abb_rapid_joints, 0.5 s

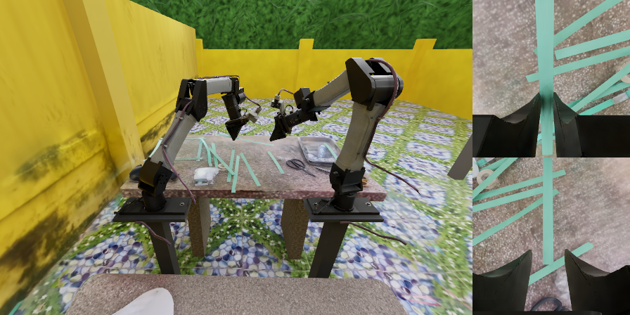R joints 12 88 54 -13 -46 -38, 335 -125 125, 30 81 -51, 94 -35 -1, 40. L joints -30 139 137 -84 19 79, 396 46 95, -13 -32 -94, -94 34 1, 14. Camera -501 42 469, 88 0 -48, 0 -100 0
T_ROB_R: MoveAbsJ [12.4,88.1,53.9,-13.3,-46.4,-37.9], vmax, fine, tool0;
T_ROB_R: g_MoveTo 39.7;
T_ROB_L: MoveAbsJ [-30.5,139.5,136.6,-83.9,19.5,78.8], vmax, fine, tool0;
T_ROB_L: g_MoveTo 14.1;

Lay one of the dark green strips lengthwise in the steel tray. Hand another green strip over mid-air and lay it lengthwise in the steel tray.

T_ROB_R: MoveAbsJ [15.3,94.3,51.1,-3.3,-44.8,-35.5], vmax, fine, tool0;
T_ROB_L: g_MoveTo 0.0;
